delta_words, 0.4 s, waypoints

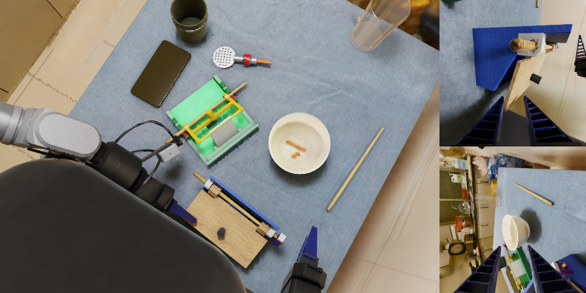R 171 743 -45, 39 47 79, -8 87 -48, 42. L -64 845 -8, 76 49 -43, 44 -87 -22, 33. Camera 904, 0 99 17, 100 0 0

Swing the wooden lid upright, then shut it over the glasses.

R open 1 L left 9 down 21 away 11 tipaway 5 cw 3 tipright 3 open 1
